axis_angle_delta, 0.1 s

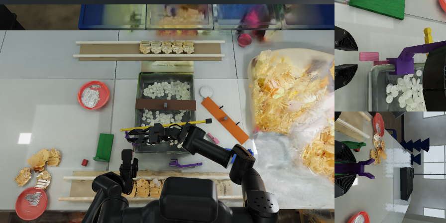R 375 248 197, 0 97 -23, 100 0 -1, 20. L 271 252 81, 51 4 -86, 0 -100 -4, 25. Camera 74 59 1389, 35 0 -94, 0 -100 0

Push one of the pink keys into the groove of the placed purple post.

right position: 0.0 0.0 0.0; rotation: -0.95 -0.18 -0.24 0.1; gripper: 0.0
left position: -0.1 0.6 -0.3; rotation: 0.94 -0.31 -0.15 0.3; gripper: 2.5
